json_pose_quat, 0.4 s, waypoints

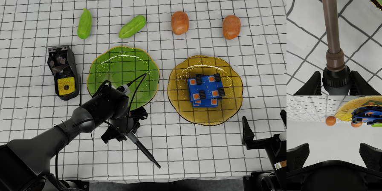R 180 -279 131, 96 9 -26, -11 99 -5, 100. L 167 106 65, -14 -8 -99, 59 -81 -2, 26. Camera -1 26 861, 34 4 -94, -3 -100 -5
{"right": {"position": [0.180, -0.279, 0.131], "rotation": [0.608, -0.061, 0.792, 0.013], "gripper": 0.100}, "left": {"position": [0.167, 0.106, 0.065], "rotation": [0.014, 0.947, 0.312, -0.078], "gripper": 0.026}}

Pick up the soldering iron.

{"left": {"position": [0.162, 0.090, 0.069], "rotation": [-0.001, 0.989, 0.129, -0.075], "gripper": 0.000}}
